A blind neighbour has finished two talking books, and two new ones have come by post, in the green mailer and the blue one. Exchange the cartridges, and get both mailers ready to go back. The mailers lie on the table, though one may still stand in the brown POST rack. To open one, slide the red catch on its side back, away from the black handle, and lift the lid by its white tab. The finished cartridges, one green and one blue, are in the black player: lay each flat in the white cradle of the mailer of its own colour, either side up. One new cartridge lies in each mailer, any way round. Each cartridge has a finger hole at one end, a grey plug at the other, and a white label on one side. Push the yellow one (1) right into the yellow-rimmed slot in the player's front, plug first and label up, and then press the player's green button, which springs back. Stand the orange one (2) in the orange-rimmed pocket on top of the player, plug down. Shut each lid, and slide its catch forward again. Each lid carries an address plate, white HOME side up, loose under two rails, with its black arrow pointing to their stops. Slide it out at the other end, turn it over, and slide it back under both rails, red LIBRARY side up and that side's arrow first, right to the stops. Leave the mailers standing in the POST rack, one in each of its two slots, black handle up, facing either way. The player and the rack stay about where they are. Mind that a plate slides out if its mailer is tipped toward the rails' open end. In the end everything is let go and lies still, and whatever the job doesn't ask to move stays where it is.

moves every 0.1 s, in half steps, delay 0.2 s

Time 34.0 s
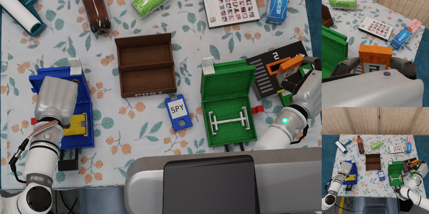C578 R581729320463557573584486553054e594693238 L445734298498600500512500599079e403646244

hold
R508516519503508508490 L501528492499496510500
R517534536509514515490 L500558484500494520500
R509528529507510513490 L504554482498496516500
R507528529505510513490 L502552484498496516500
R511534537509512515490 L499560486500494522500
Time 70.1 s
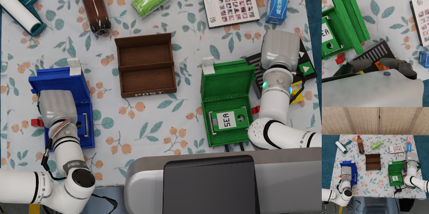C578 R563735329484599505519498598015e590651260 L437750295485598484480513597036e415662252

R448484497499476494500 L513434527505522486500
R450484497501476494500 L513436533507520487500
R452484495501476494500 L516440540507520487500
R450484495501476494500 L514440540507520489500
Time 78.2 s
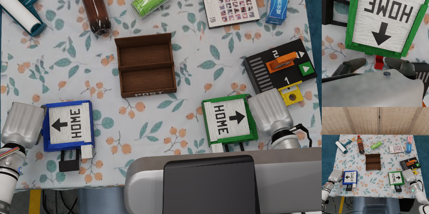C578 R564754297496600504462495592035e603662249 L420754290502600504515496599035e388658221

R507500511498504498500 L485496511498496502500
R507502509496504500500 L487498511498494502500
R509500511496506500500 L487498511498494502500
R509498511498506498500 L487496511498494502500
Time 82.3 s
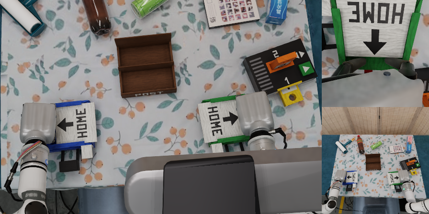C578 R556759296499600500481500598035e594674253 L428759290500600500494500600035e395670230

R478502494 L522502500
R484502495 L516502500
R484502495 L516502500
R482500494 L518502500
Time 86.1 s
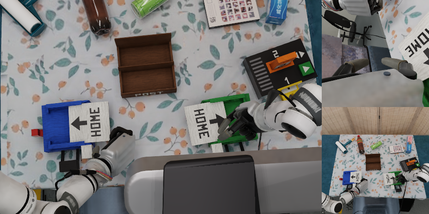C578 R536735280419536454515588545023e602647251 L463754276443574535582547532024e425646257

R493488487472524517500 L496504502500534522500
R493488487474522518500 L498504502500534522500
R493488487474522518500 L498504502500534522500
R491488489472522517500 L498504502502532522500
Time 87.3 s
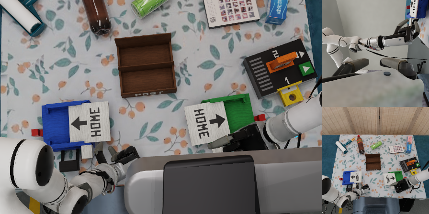C578 R530727272402484492485598489023e607662245 L464757275456548576553582479024e452635259

R493488485474522518500 L500504500500534522500
R493488485474522518500 L498506500500532522500
R497492492483512510500 L498504502501520514500
R497494494487510509500 L498502502501518512500
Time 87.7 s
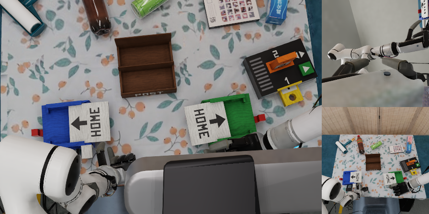C578 R528724270405472511470592474023e608667241 L464758275468542585534589468024e462634257

R495492493485514511500 L500502504501522514500
R495492491483514512500 L498502502501522514500
R495492491483512512500 L498502502501522514500
R495492491483514510500 L498502502500524516500
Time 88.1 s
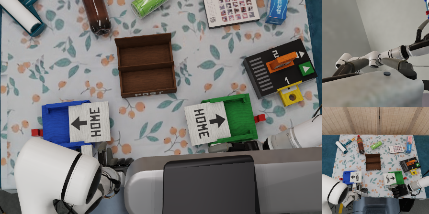C578 R526723268409466523460586467023e610671237 L465758275477540589520591464024e469634255

R497494492485512509500 L500502502501522514500
R497496494491506505500 L498502502499512508500
hold
hold
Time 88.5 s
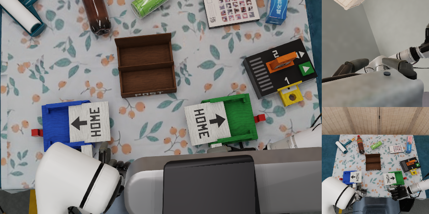C578 R525721267413463534452579462023e610674234 L465759275487538592506592462024e475635252

hold
L500498504
hold
hold
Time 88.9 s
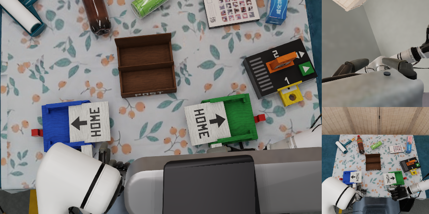C578 R525721267414463534451579462023e611674233 L465759275488538592505592462024e475635252

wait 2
L498504518
L497506536
L498506544
L498508542
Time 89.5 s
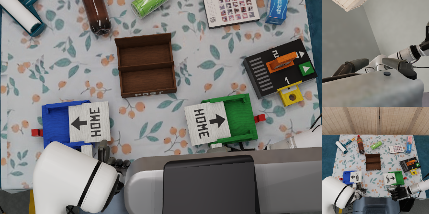C578 R525721266414463535451578462023e611674233 L464759279488538592505593462024e473635253

L500504524500498500479
L501502506500498500479
L502502496
L502502496
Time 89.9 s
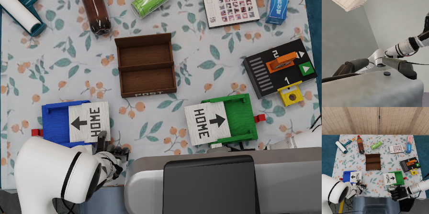C578 R525721266414463535451578462023e611674233 L463760285487538592505593463004e468635256

L502502496
L504502496501500494500
L506502497501500490500
L528500501501500492500
L552500503
L568498504
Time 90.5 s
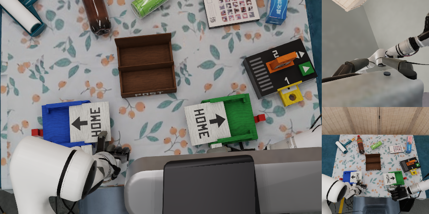C578 R525721266414463535451578462023e611674233 L464760285488537592508593463003e467636256

L562498506
L538494504
L516492502
L506464501501498490500
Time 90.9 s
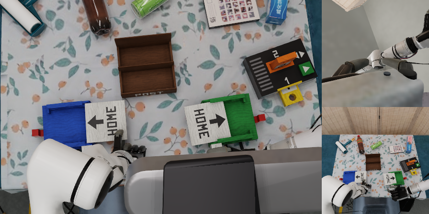C578 R525721266414463535451578462023e611674233 L476760286489538592509593463003e471634254

L510436501502496480500
L508452503502498484500
L506470501502496476500
L504472496503494464500
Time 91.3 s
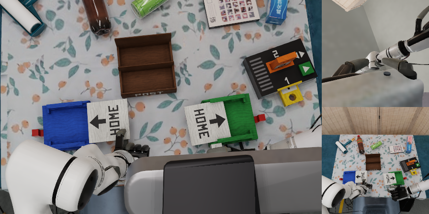C578 R525721266414463535451578462023e611674233 L477751286490538592517592464003e463629254

L500468498506492460500
L502468500506492458500
L502468500504490458500
L502466500504490458500
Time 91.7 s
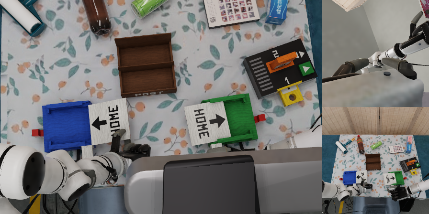C578 R525721266414463535451578462023e611674233 L478747284496538592538586466003e447628256

L502466498506492458500
L502466498506492460500
L502466498506492460500
L502466500506492458500
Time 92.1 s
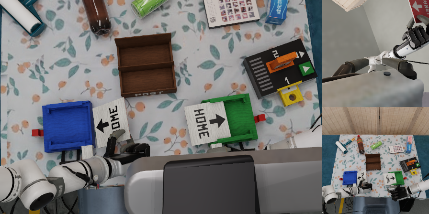C578 R525721266414463535451578462023e611675233 L478741284501537593564572471003e422634253

L500466500506492458500
L502466498508494461500
L502468496508494461500
L500470496506492460500
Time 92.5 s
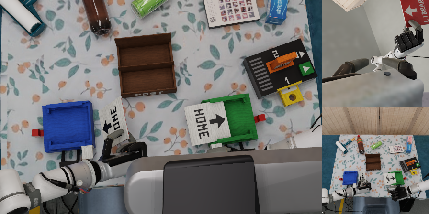C578 R525721266414463535451578462023e611675233 L478734283505533594583551478003e407642247

L501468494504492460500
L501468494504492460500
L501470494506492458500
L501470492506492458500
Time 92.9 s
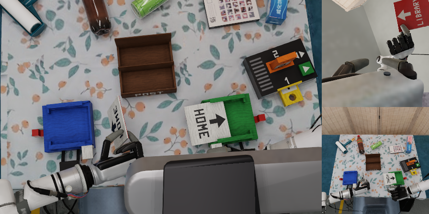C578 R525721266414463535451578462023e611675233 L479727282509528596596523484003e401654242

L497466490506494458500
L495464489506494458500
L491464485508492461500
L490462481508492461500
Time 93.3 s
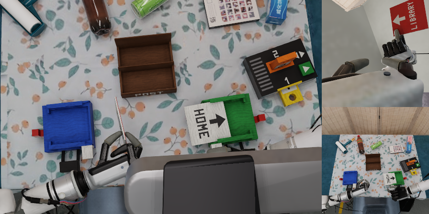C578 R525721266414463535451578462023e610675233 L479722281512521597599494489003e399667236

R470500499 L488464479510494463500
R440498496 L484466478511496467500
R434496494 L486472479509496473500
R436498496 L482472476508496475500
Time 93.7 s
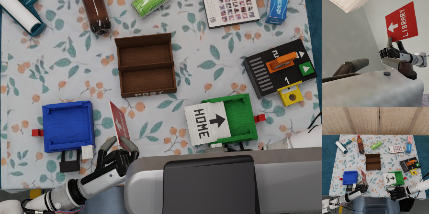C578 R521721266414464536451578461023e610675234 L477716277512514598596473492003e399677231

R430500495 L479468470511496473500
R434498496 L479470472510496475500
R434498496 L479470472511496473500
R434500496 L477470472511494473500
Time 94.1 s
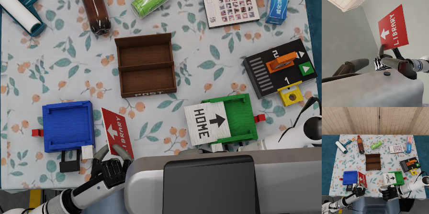C578 R508721265414464535451578461023e607678237 L474711272511505599590456492003e401685225

R436498494 L481472472508496475500
R462500496 L486482483505498484500
R470498497 L487486487505498488500
R468500499 L487486487505496486500
